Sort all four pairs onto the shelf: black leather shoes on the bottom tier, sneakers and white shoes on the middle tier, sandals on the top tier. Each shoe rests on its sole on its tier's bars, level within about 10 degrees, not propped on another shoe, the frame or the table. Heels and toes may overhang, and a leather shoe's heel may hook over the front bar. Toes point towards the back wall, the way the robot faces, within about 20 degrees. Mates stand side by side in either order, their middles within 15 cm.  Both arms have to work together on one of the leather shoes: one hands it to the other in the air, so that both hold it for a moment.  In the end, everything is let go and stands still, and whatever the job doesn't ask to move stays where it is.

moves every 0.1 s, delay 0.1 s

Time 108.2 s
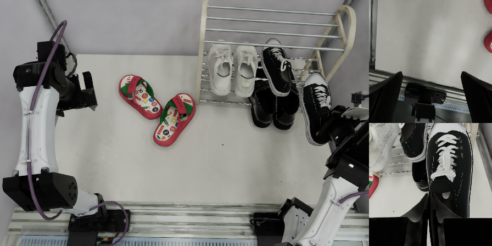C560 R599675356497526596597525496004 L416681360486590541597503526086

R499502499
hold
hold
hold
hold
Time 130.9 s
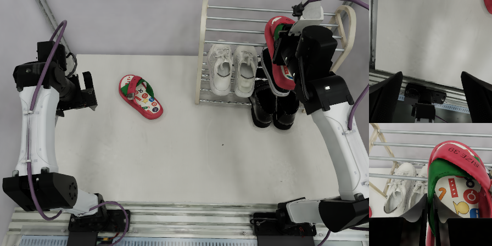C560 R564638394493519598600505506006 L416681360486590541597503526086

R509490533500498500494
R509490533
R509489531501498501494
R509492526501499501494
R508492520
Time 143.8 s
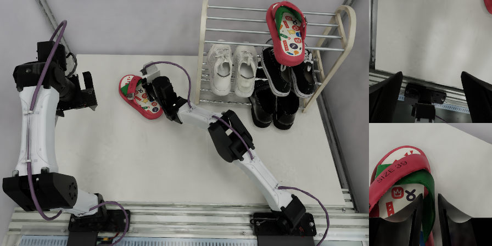C560 R460731426446525581583496556012 L416681360486590541597503526086

R498504496
R497504496
R498504496
R498504497
R499504497
R500489497500500501496
R500474497502500502497
R506457485503499503497
R513440473504499503497
R524427461504499503496
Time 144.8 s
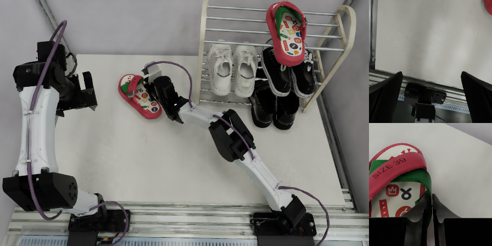C560 R462731425447526581583496556004 L416681360486590541597503526086

R515427472506499505496
R503430485508499508496
R505423484510499510496
R518423471509500509496
R517427473509500509496
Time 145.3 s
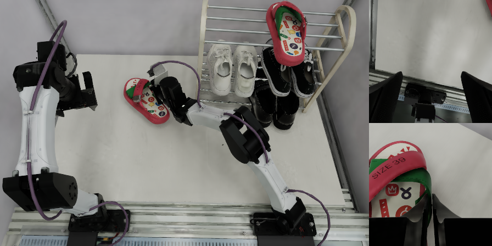C560 R471725415448533579582494557004 L416681360486590541597503526086

R504420486512500512496
R492425500513500513496
R505430487511500511496
R518426472509500509496
R517427473509500509496
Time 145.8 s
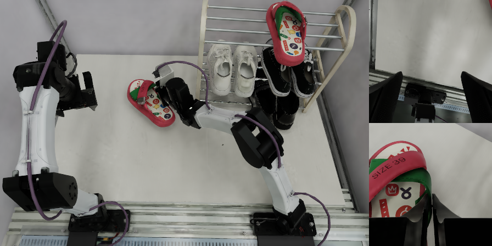C560 R477717408448533579582494557004 L416681360486590541597503526086

R506423485511500511496
R509418483512500512496
R521427471509501510496
R520437473508501508496
R523424468509501509496
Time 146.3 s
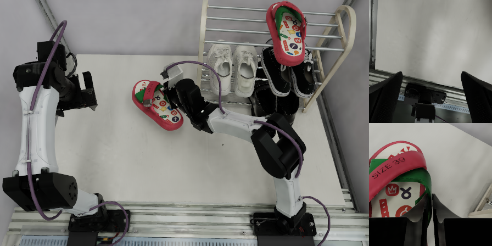C560 R484705398446531579581494558004 L416681360486590541597503526086

R513432481510501510496
R524437474507503508496
R531435469506505507496
R542430465506508506496
R532436473506507507496
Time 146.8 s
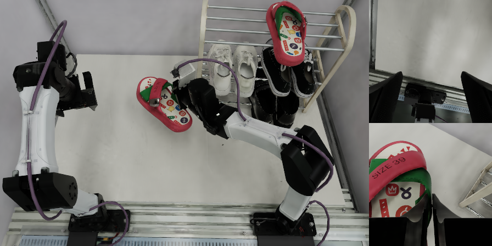C560 R492690389446527580582494557004 L416681360486590541597503526086

R535433476507509508496
R540438479505513506496
R548439477503517504496
R555430478504520505496
R542435485506517507496
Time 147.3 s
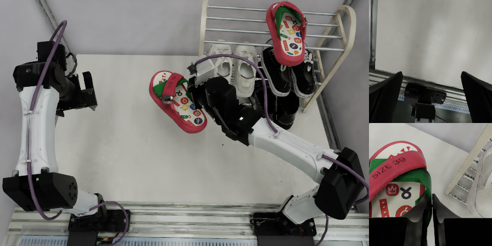C560 R506673380455526586587492548004 L416681360486590541597503526086

R545431488507518508496
R548433487506520508496
R555430485505523507496
R545439487506519507496
R554441485507521507496
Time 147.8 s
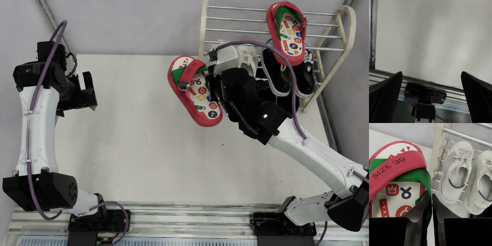C560 R520655376473523593595492530004 L416681360486590541597503526086

R563447483506523507496
R564455483505523506496
R560458483506521507496
R553465485507518507496
R545471488506515506496
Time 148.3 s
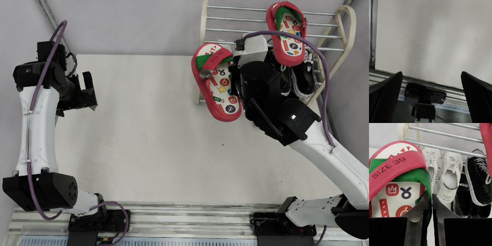C560 R536643372491520598599491511004 L416681360486590541597503526086

R536474491506513506496
R531475492506511507496
R527475492507510507496
R526474492507509508496
R525473492508508508496
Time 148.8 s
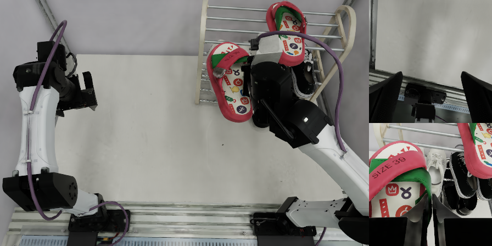C560 R544642370501521598599489502004 L416681360486590541597503526086

R525473492508508508496
R524474493508508508496
R522475493507508507496
R519477494507507507496
R516478495507506507496
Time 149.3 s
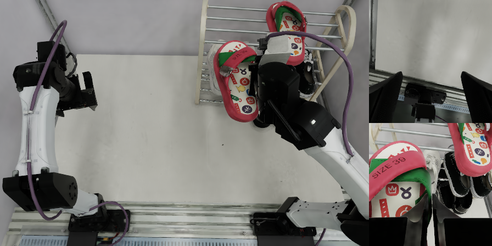C560 R548640369504520598599490498004 L416681360486590541597503526086

R514478495507506507496
R514478495507505507496
R513478495507505507496
R513477495507505508496
R512478496507505507496
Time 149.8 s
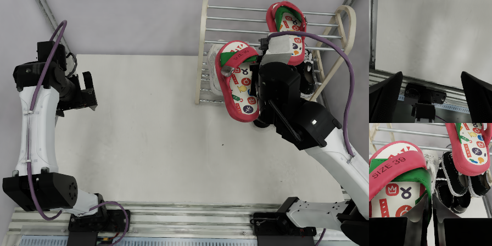C560 R550640368505519598599490496004 L416681360486590541597503526086

R508482497506503506496
R504490499504502504496
R499497502
R496501503
R496503503
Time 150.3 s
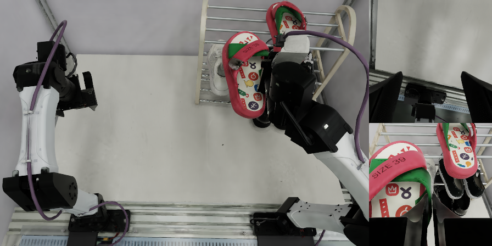C560 R553634367509513599600497492004 L416681360486590541597503526086

R496504503
R496505503
R497505502
R497505502
R498504501
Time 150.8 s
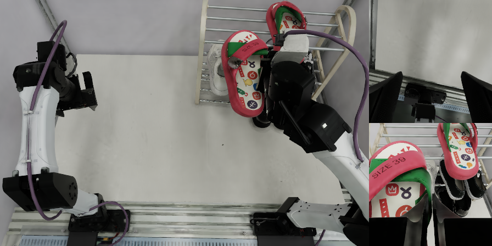C560 R553633367509513599600498492004 L416681360486590541597503526086

R499503500
R499503500
R497501513497496492496
R495500525495493486496
R497496538496493487496
R498490542499493491496
R499486539502493495496
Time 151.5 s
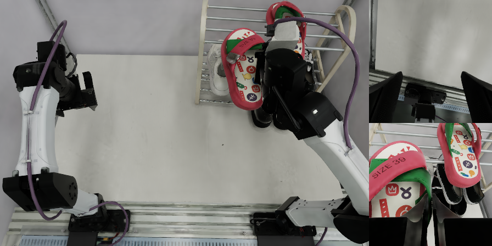C560 R553636376509517598599489493004 L416681360486590541597503526086

R501484538502493498496
R501486540502494499496
R501489536501495499496
R502495537499495499496
R502497537498495498496
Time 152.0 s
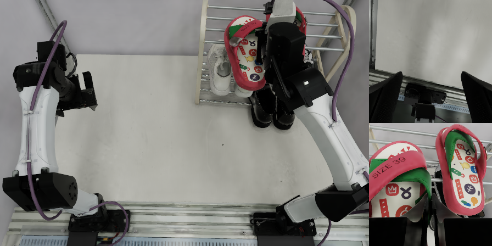C560 R556636393509520598599486494004 L416681360486590541597503526086

R504495533498496499496
R505496533498497498496
R505496532498497498496
R506495532498497499496
R504495520499497499496
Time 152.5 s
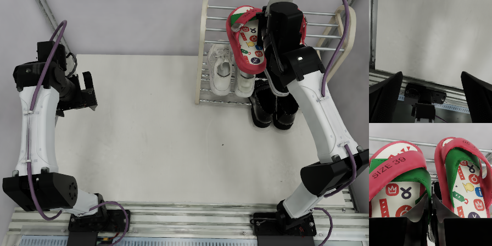C560 R559638409509523597599486494004 L416681360486590541597503526086

R503497515499498499497
R502496511
R502492513
R503493513500499499496
R502495507
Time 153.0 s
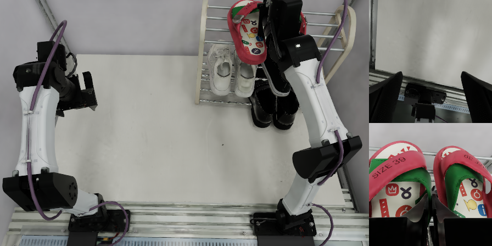C560 R561638418510524597599487493004 L416681360486590541597503526086

R501498503
R500500500
R501500500499499499496
R501503502
R501505503498499498496
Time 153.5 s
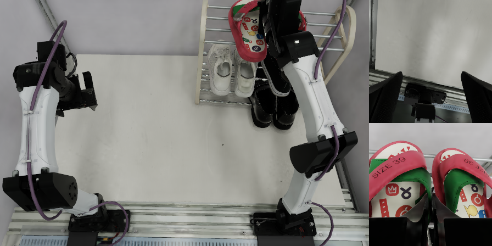C560 R561639420511525596599487492004 L416681360486590541597503526086

R500506503
R500504502
hold
hold
hold
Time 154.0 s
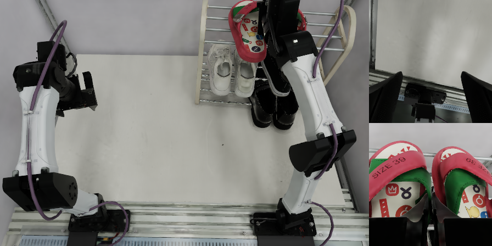C560 R562641421511526596599486492004 L416681360486590541597503526086

R499500500499498499524
R500499500499499499524
R500499499499499499521
hold
R499502499
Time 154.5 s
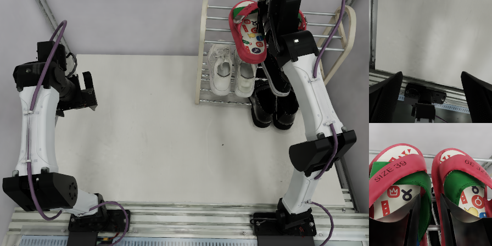C560 R562640421511525596599486493027 L416681360486590541597503526086

R500504499
R500504499
R496499486
R491491474499499500500
R491489474
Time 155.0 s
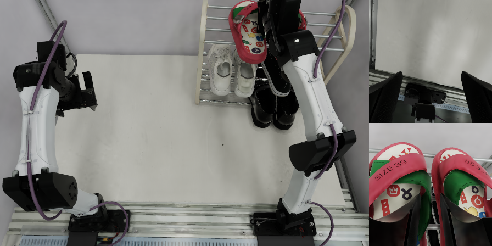C560 R562640421510527596599485493027 L416681360486590541597503526086

R492483462
R494478453
R495478446
R498480456
R499486458501503501500
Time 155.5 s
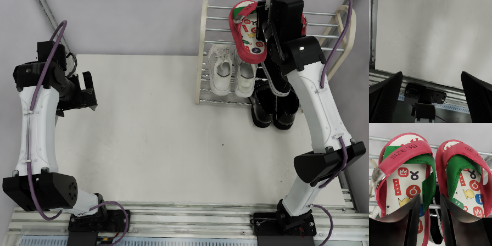C560 R558635409507527596599484497027 L416681360486590541597503526086

R501493463499504501500
R499500464498503501500
R499499466499503501500
R502498469499503502500
R503495473500504502500
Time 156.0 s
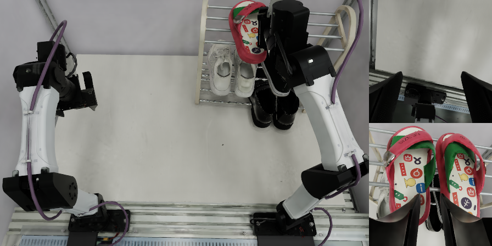C560 R557632398507527596599483497027 L416681360486590541597503526086

R503497477500503502500
R502499480500503502500
R502499481500503502500
R502499481500503502500
R501499481501503502500
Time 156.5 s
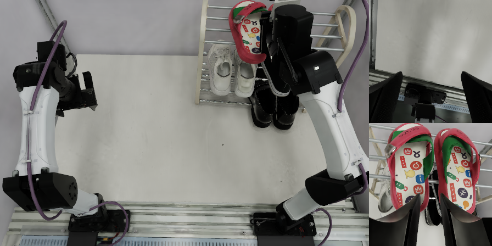C560 R557631392508527596599484497027 L416681360486590541597503526086

R501500483500503502500
R502500486501503502500
R503499489501503502500
R503499491501503502500
R502498492501502502500
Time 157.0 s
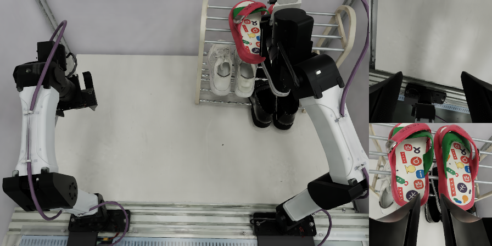C560 R557631390508527596599483496027 L416681360486590541597503526086

R502498492
R502499492
R501499492
R501499495
hold
R500502501
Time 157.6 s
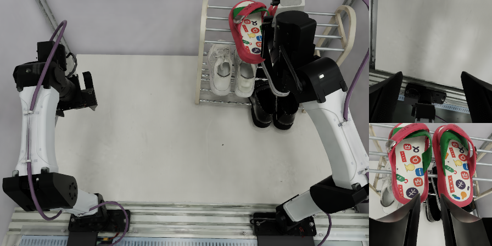C560 R557630387509526596599485495027 L416681360486590541597503526086

R500503501
R499503501
R499502501
R499501501
hold
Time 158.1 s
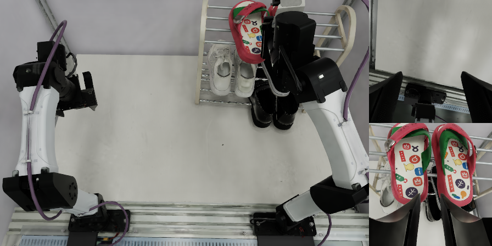C560 R558630387510526596599485494027 L416681360486590541597503526086

hold
hold
hold
hold
hold
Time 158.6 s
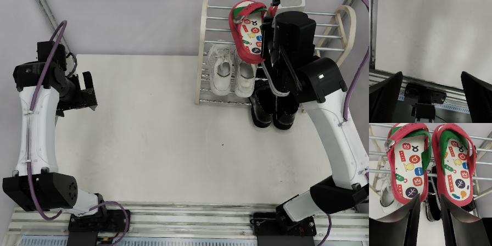C560 R558630387510526596599485494027 L416681360486590541597503526086

hold
hold
hold
hold
hold
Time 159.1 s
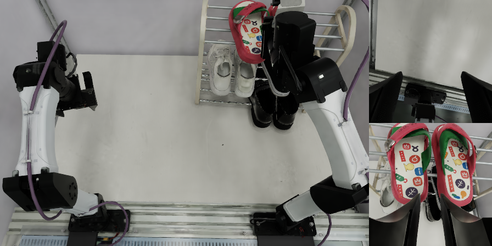C560 R558630387510526596599485494027 L416681360486590541597503526086

done
